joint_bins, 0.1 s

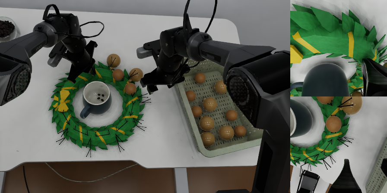R joints 23 122 -76 3 47 -2, 358 -148 135, -1 6 -100, 37 -93 -6, 58. L joints -22 153 -118 -17 52 -71, 454 59 45, 1 -32 -95, 87 -47 17, 0. Camera 5 0 850, 41 -13 -90, -5 -99 12

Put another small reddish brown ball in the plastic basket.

134 141 107 127 137 136 151 128 128 128 128 128 128 1
